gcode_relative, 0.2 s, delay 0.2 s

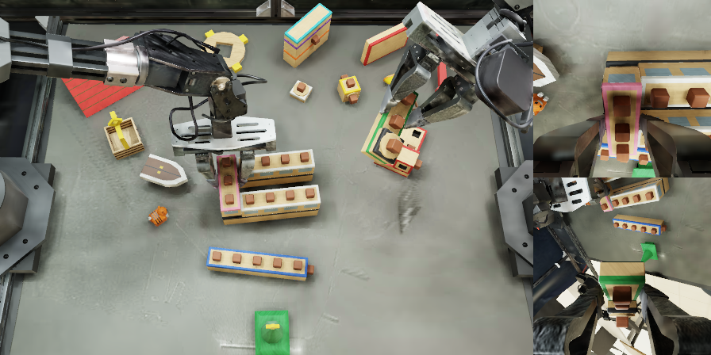R 37 -141 307, -35 59 -73, -28 -81 -52, 31. L 45 76 71, -26 -3 -97, 11 -99 0, 31. Camera -267 12 839, 38 0 -92, 1 -100 0

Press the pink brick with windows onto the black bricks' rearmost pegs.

T1 G91 G1 X0.0 Y0.0 Z0.0 A0.0 B0.0 C0.0 S0.0
T2 G91 G1 X0.0 Y0.0 Z-0.2 A0.0 B0.0 C0.0 S0.0
